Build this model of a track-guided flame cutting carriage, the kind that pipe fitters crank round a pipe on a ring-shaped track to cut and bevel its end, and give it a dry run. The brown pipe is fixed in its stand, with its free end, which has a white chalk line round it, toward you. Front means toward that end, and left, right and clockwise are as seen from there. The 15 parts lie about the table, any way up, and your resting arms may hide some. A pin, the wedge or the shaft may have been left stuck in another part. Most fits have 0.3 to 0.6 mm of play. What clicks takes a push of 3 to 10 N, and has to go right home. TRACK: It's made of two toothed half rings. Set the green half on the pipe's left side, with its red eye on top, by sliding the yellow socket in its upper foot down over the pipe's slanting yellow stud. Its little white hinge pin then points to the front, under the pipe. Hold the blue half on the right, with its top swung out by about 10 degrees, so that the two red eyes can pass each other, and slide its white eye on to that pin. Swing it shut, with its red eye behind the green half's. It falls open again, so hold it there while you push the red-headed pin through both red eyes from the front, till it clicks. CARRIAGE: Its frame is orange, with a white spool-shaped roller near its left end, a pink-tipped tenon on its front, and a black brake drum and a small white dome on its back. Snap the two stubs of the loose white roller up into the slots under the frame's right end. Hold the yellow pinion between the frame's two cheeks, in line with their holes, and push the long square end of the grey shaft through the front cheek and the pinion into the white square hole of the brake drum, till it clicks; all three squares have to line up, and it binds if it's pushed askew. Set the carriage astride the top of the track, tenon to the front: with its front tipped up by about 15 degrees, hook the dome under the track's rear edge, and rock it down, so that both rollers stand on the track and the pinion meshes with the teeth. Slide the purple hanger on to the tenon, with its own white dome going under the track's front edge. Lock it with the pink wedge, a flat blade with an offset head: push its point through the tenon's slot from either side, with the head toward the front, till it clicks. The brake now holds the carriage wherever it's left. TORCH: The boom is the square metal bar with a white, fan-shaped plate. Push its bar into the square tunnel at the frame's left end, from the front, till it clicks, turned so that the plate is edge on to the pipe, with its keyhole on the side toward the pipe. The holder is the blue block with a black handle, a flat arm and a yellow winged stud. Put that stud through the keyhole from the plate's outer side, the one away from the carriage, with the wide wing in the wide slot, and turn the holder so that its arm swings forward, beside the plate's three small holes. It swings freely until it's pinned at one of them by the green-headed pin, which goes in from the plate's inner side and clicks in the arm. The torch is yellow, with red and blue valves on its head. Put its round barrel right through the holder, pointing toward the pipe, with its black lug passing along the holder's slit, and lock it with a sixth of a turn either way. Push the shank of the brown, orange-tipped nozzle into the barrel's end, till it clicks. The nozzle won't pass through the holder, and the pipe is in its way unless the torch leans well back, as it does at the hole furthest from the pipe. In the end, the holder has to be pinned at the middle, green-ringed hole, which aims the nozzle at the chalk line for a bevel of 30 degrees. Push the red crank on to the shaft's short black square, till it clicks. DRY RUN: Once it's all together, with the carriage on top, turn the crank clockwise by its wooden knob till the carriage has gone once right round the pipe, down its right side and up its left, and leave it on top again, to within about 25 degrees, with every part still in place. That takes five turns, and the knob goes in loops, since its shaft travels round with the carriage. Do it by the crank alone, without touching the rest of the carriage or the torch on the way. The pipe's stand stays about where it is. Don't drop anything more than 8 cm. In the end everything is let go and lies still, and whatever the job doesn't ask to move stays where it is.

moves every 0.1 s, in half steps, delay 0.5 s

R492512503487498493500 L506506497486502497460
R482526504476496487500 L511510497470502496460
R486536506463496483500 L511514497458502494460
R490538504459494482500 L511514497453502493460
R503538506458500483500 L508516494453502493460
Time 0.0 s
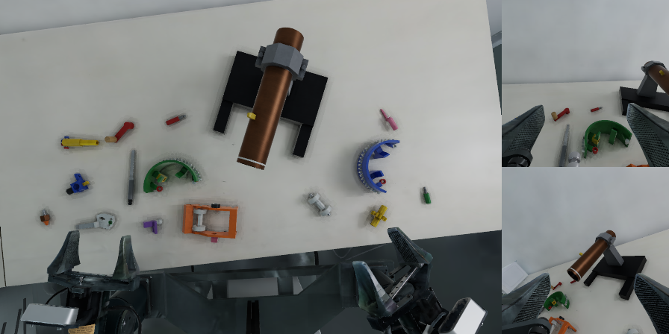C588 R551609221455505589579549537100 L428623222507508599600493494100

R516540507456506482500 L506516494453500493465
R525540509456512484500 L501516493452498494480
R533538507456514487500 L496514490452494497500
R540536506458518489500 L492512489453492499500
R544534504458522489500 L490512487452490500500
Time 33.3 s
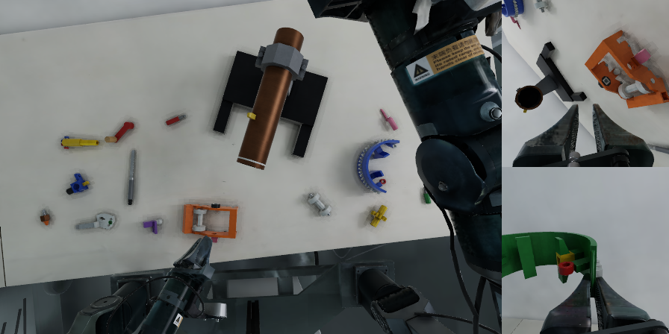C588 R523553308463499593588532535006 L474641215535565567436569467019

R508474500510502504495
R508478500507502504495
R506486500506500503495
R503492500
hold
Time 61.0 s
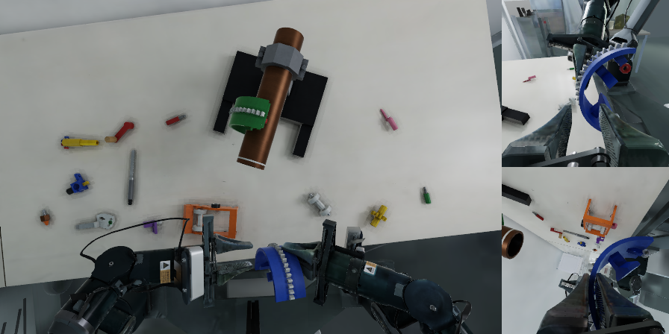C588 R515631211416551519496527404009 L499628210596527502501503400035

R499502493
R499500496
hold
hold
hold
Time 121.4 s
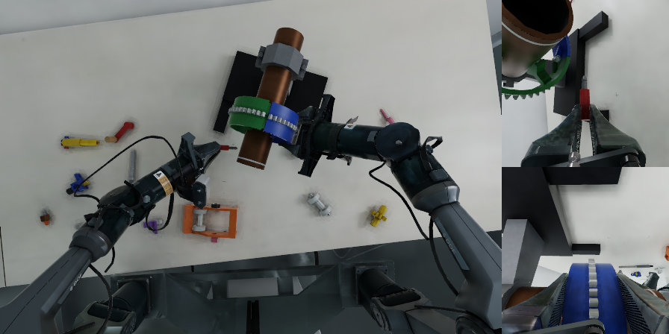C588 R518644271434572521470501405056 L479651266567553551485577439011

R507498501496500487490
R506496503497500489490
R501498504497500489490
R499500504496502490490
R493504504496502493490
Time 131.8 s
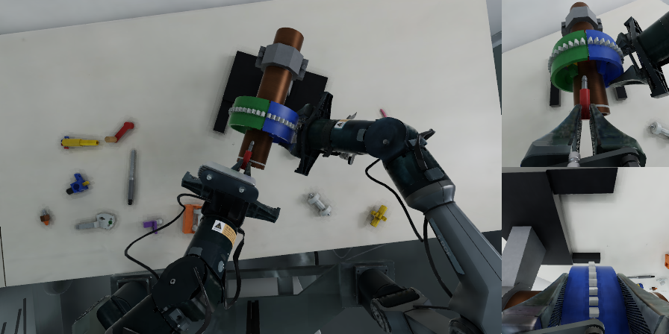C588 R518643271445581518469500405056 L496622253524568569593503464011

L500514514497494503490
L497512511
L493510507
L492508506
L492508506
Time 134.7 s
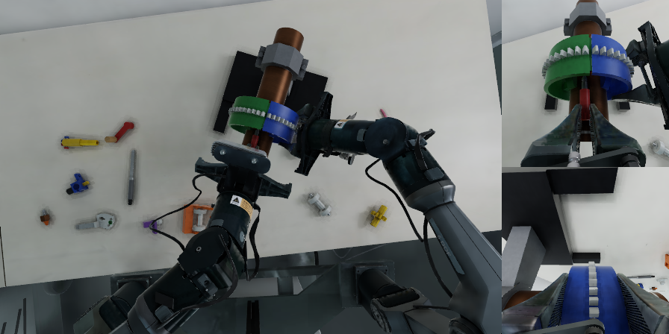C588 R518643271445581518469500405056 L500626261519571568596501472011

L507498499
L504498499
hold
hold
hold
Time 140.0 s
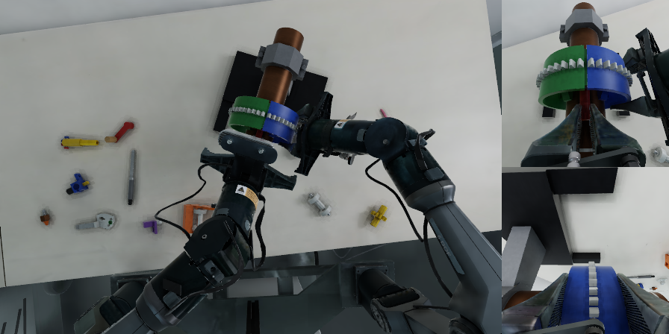C588 R518643271445581518469500405056 L502626265520570568595501470011

L500500506500498500506
L503498511
L504496516
L507496521
L507496524
L507496527
L508494531
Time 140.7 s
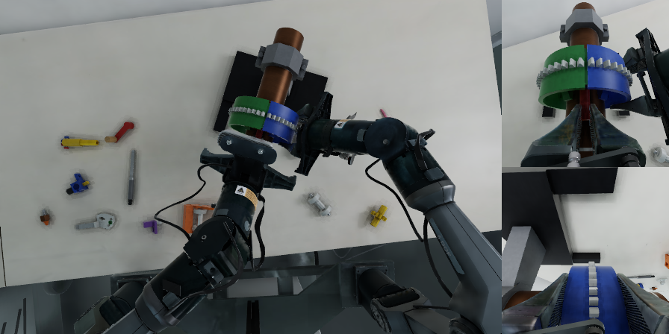C588 R518643271445581518469500405056 L502626264520570568595501470012

L510496535
L510496538
L511496542506502497500
L513494541506504497500
L513496541507504496500
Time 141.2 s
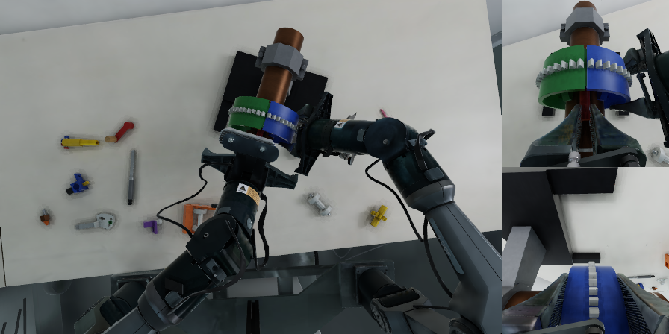C588 R518643271444581518469500405056 L502626265519571567596501472012

L513496541507504496500
L513496541508504494500
L511496540508504494500
L513496541508504494500
L513496541508504494500
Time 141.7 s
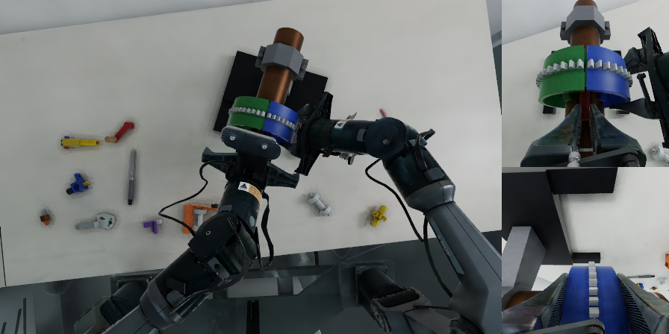C588 R518643271444581518469500405056 L502626265518573566596502472012

L511496540508504494500
L513496541508504494500
L513496541508504494500
L513496541508504494500
L513496541508504494500
L513496541508504494500
L500500500500500500500
hold
L500502506
L501502504
R500496500 L501502504
R501492501500500497490 L501502504
R503488500 L501500504
R503484500 L501502504
R504484499 L501500504
R507482499500500503490 L501500504
R507486499 L501500504
R507492499 L501500504
R507494499
R507498499501500504490
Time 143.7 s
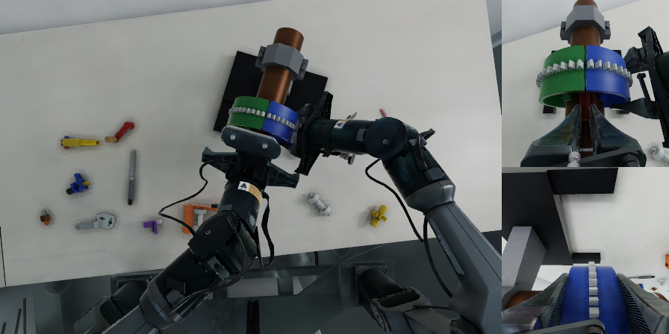C588 R518643271445582518469500405056 L502626265518573566596502472012

R507502499
R504504499
R503508500
R503512500
R499508501
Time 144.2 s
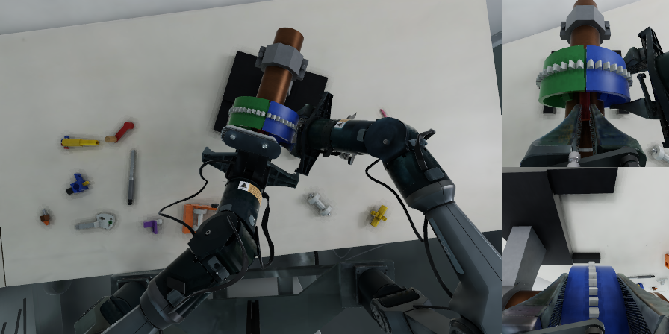C588 R518643271444581518469500405056 L502626265518573566596502472012

R494506503499502496490
R496502501
R500498500
hold
hold
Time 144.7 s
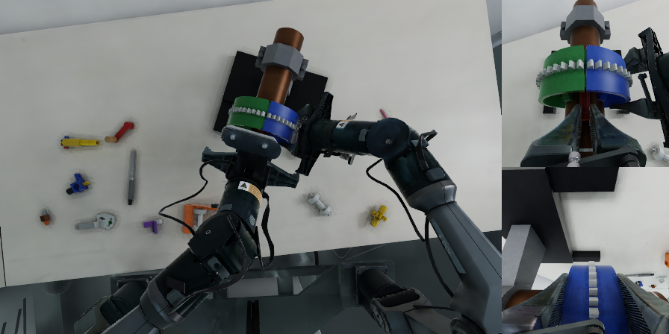C588 R518643271443580518470500405056 L502626265518573566596502472012

hold
hold
L501500507501502499500
L503500511506502497500
L504500516507502496500
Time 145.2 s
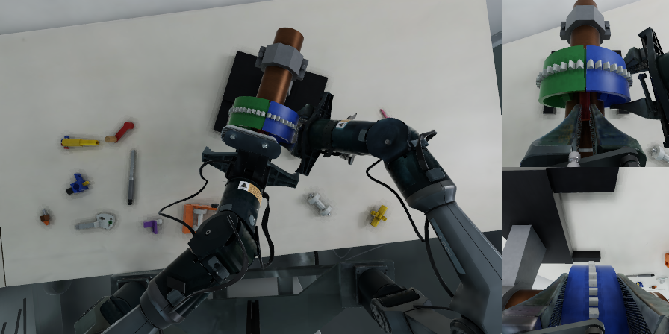C588 R518643271443580518470500405056 L502626265518573566596502472012

L507498521508504494500
L506498520508504494500
L506498520507504496500
L506498520507504496500
L506498520507504496500
L506498520507504496500
L506498520507504496500
L506498520507502496500
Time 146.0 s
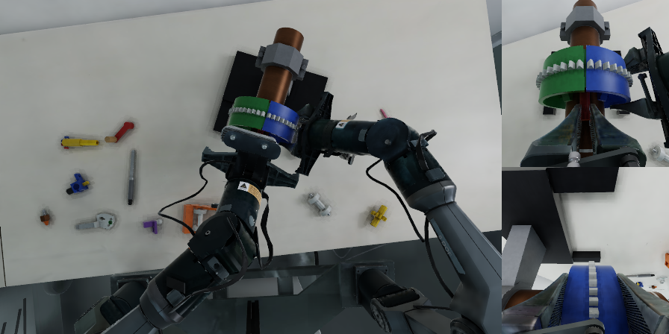C588 R518643271443580518470500405056 L502626265518573566596502472012

L506498520507502496500
L506498520507502496500
L506498520507504496500
L506498520506504497500
L506498520506504497500
L506498520507504496500
L504498518507502496500
L506498517507502496500
L507498521506504497500
L507496527506504497500
L508496531506504497500
L510496533507502496500
L511496537506502494500
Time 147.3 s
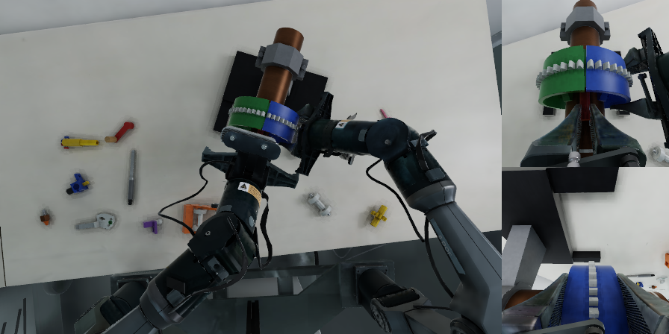C588 R518643271443580518470500405056 L502626265518572567596502472012

L513496541506502494500
L513494544508504494500
L514492548508504494500
L514492545513504493500
L516490544516504490500
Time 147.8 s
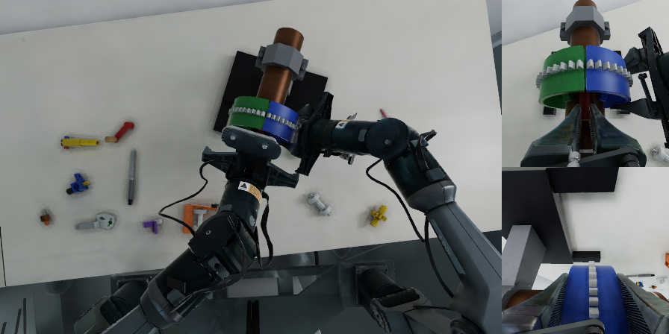C588 R518643271443580518470500405056 L502626265518573566596502472012

L500500500500500500500
L500500500500500500500
L500498506
L500498506
L501496507503502497490
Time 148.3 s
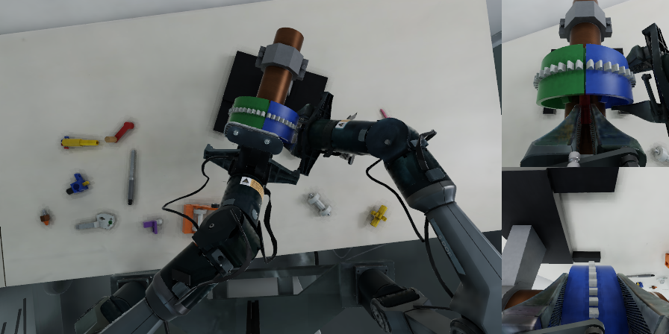C588 R518643271443580518470500405056 L503627266516574565596503472012

L503492508507502496490
L501488510510504493490
L503486511511504492490
L504486516510504493490
L506486520508504494490
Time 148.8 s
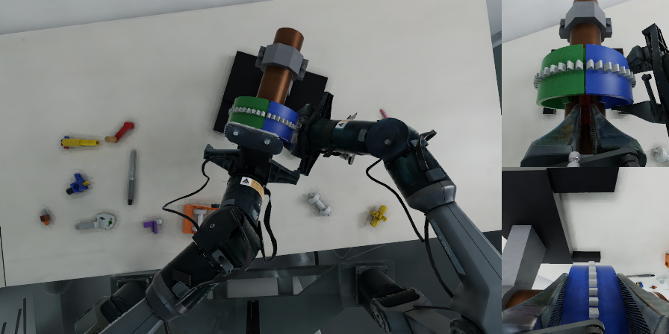C588 R518643271443580518470500405056 L503627266516574565596503472012

L506486523508504494490
L507486527508504494490
L508486531508502494490
L508484534508504494490
L510484538508504494490
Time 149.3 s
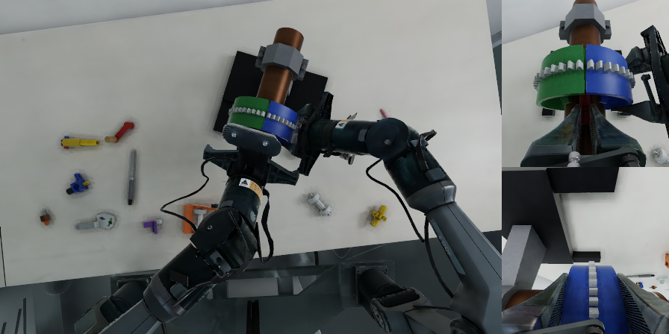C588 R518643271444580518470500405056 L503627266518573566596502472011

L511484542508502494490
L513484544510502493490
L514484548510502493490
L514484548511504492490
L513484547511504492490
L514484548514504492490
L514486548514504492490
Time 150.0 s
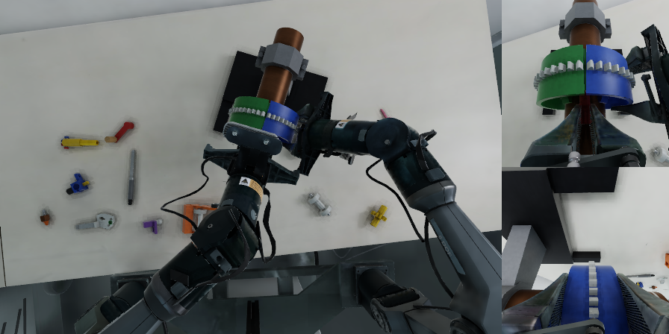C588 R518643271444580518470500405056 L503627266517574565596503472011

L513486547513504490490
L513484547514506492490
L514484548514506492490
L513484547516504490490
L513484547514504489490
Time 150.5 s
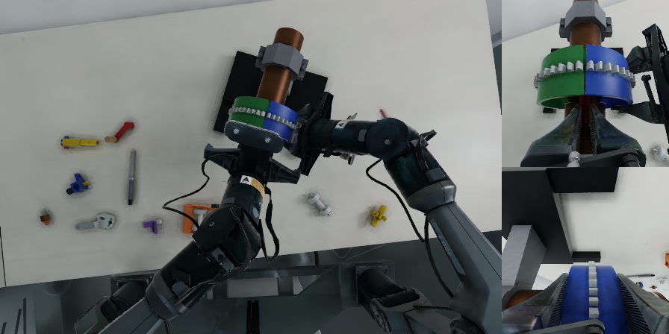C588 R518643271444580518469500405056 L503627266516575564596503472011

L515486547514504489490
L514486548514504492490
L513486547514504492490
L514484545516504490490
L500500500500500500490
hold
L497500497
hold
R500496500
R500492500497500497490
R501488499
R501486499499502496490
R504486499499502499490
R507484499500500503490 L499500496
R507490499 L499500496
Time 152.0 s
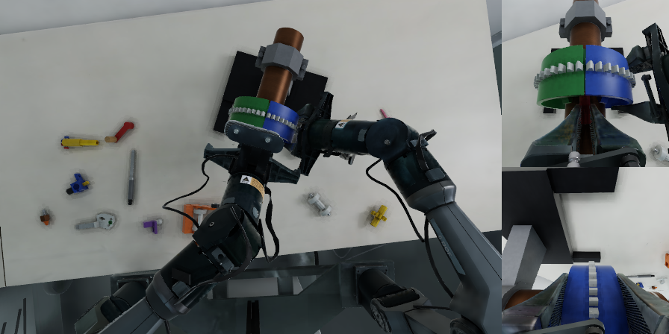C588 R518643271444581518470501405056 L503627266516575564596503472011

R507494499 L499500496
R507496499500500506490 L499500496
R507500499 L499500496
R506504500
R503506500
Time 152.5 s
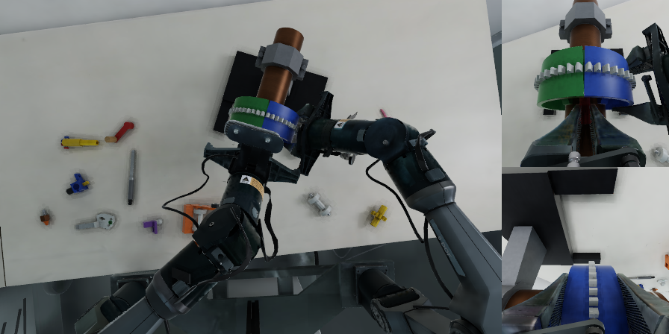C588 R518643271445582518469500405056 L503627266516574565596503472011

R503510500
R501514501
R496510501
R494508503499502496490
R497504503
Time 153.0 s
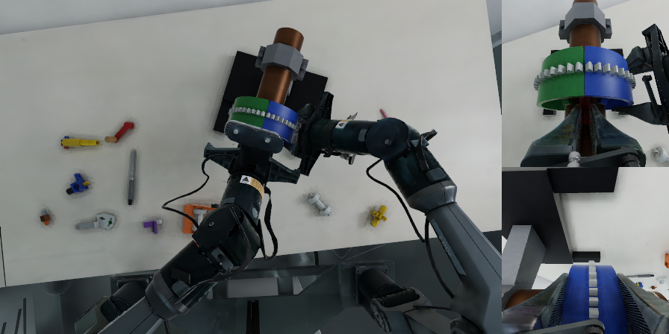C588 R518643271444581518470500405056 L503627266517574565596503472011

R499500501
hold
hold
hold
hold
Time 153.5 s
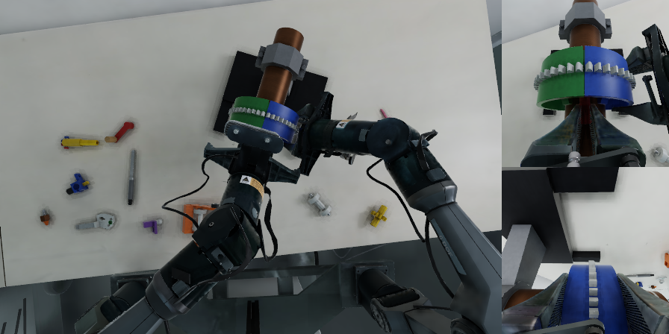C588 R518643271443580518470500405056 L503627266517574565596503472011

L499494504507502496490
L500488508514504492490
L503488508511504492490
L503488508508502494490
L503488508506502497490
L503488508504502496490
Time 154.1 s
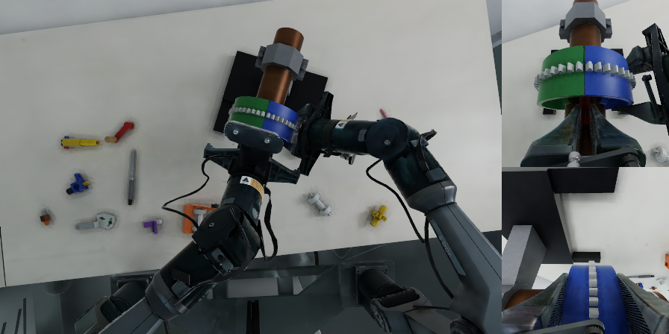C588 R518643271444581518470501405056 L503627266517574565596503472011

L503488508504502496490
L503488508506502497490
L503490508
L503490508
L503490508
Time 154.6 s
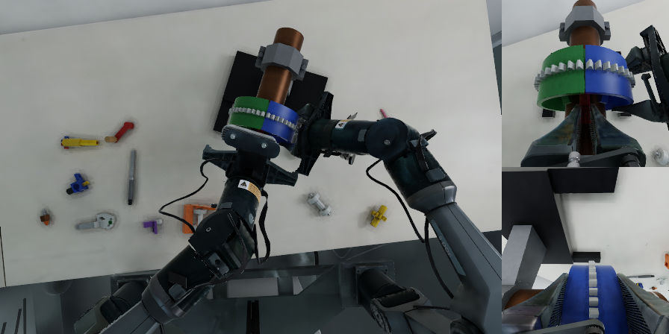C588 R518643271444581518470501405056 L502627266519572567596502471011

L504490507
L503492506
L503492506
L503492506
L503492506
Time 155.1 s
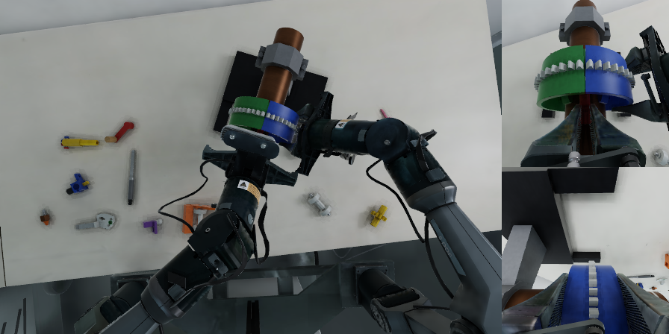C588 R518643271444581518470501405056 L502627266519571568596502471011

L503492506
L503494506
L501494504
L501494504
L501494504
L501494504
L503494503
L503494503
L501496501
L501496501
L501496501
L501496501
L501496501
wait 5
L500498500499500499506
hold
L501496504
L503496508
L503496511
L504496516
L507496518
L507496521
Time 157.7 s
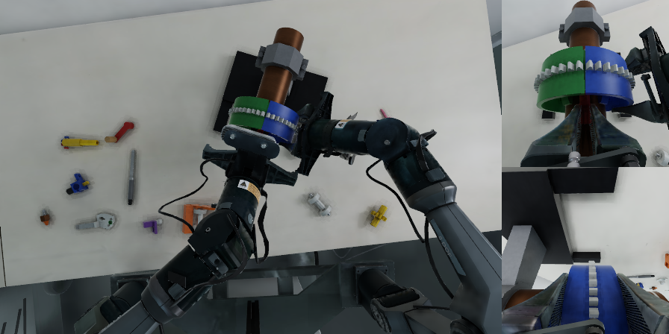C588 R518643271444581518469500405056 L503627266519571568595502470012

L508496525
L508496528
L510494533504500496500
L511494537506502494500
L513496538506502494500
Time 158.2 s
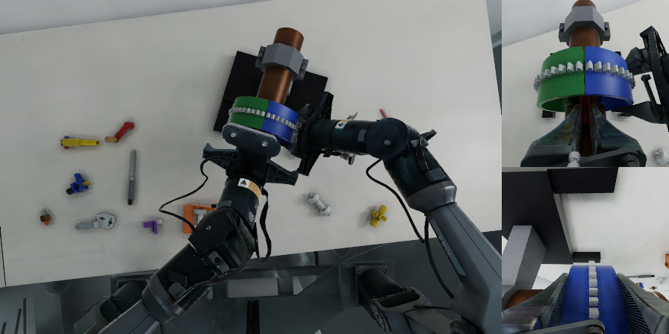C588 R518643271444581518469500405056 L503627266519572567596502471012

L514496542507502496500
L513494541508502494500
L513496541508504494500
L513496541510504493500
L513496541510504493500
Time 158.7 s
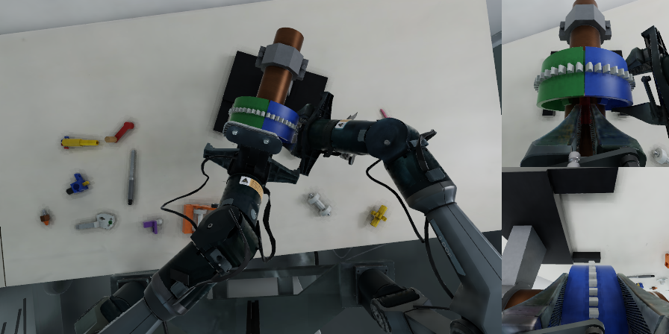C588 R518643271444581518469500405056 L503627266517574565596502472012

L513496541510504493500
L513496541510504493500
L513496541510504493500
L513496541510504493500
L513496541510504493500
L513496541510504493500
L513496541510504493500
L513496541510504493500
L513496541510504493500
L500500500500500500500
hold
L499502496
L499502496
R500498500
R500494500
R501490501
R503488500497500497490
R504486499499500499490
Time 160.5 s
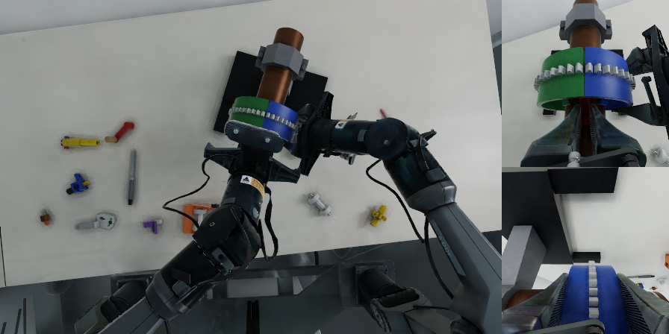C588 R518643271444581518469501405056 L503627266516574565596503472012

R507484499500500503490 L499502496
R507490499 L499502496
R507494499 L499502496
R507498499500500506490
R507502499501500507490
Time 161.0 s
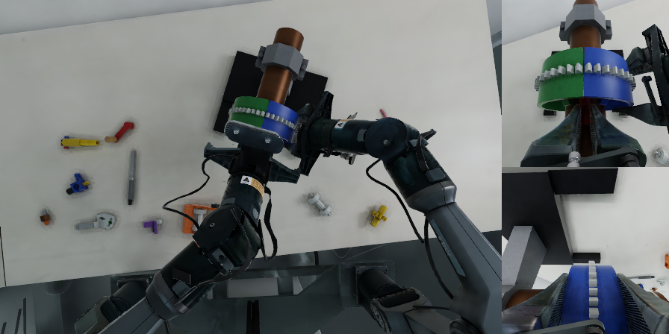C588 R518643271445582518470501405056 L503627266516574565596504472012

R506504500
R504508499
R503510500
R501514501
R497512503499502499490
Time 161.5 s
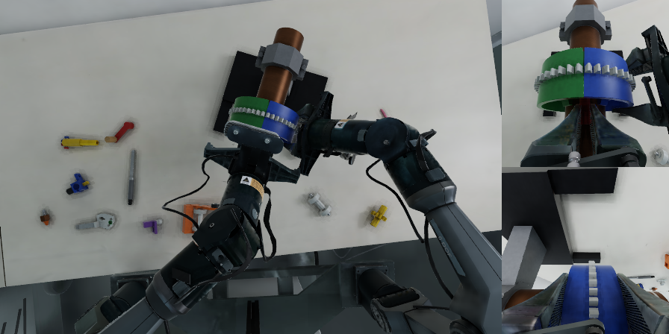C588 R518643271445581518470500405056 L503627267517573566596503472012

R494508503499502496490
R496504501
R500500500
hold
hold
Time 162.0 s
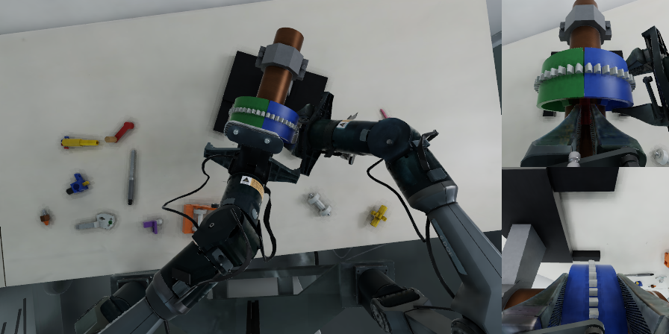C588 R518643271443580518470500405056 L503627267517573566596503472012

hold
hold
L499500499503502497500
L500502500507504493500
L500500500506504494500
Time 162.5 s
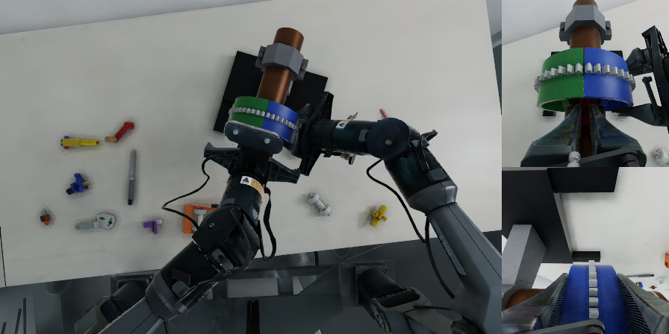C588 R518643271444581518470501405056 L503627267517573566596503472012

hold
hold
hold
hold
L500500500501500501517
L500500500501500501517
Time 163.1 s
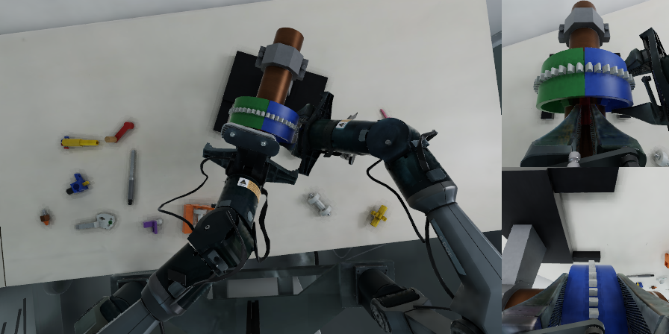C588 R518643271444581518470501405056 L503627267520571567596501470012

L501510499499500501509
L503526494494500506500
L503524494496500504500
L503522494496500504500
L499512487496500504500
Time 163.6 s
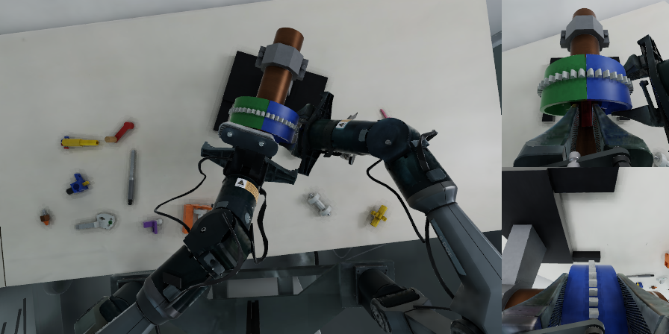C588 R518643271444581518470501405056 L503624267521569569596500470023

L496502479
L492494475
L490486467
L489484463
L486488463494500503500
L490498470494500503500
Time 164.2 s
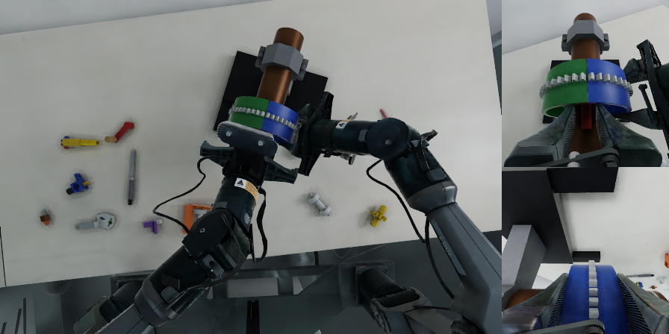C588 R518643271444581518470500405056 L502624268521568570596500471027

L493508479494500503500
L494514483494500503500
L496514484493500504500
L496512484494500503500
L496512484494500503500
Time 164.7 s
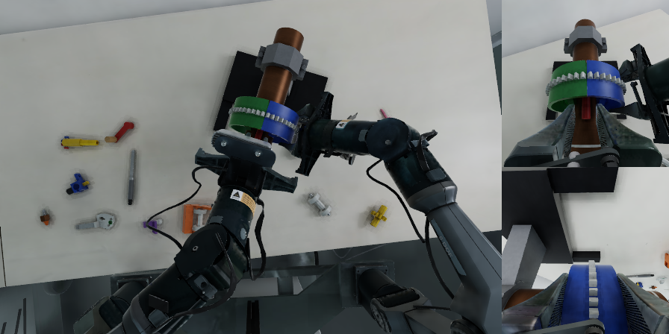C588 R518643271444581518470500405056 L501619264521568571596500471027

L497508489
L499506493
L499504496
hold
hold
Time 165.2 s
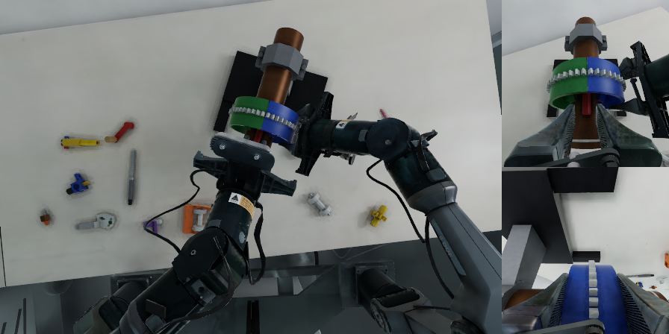C588 R518643271444581518470500405056 L501619263521569570596501471027

hold
hold
L501500473489498489500
L504500445475498477500
L517500426468500467473
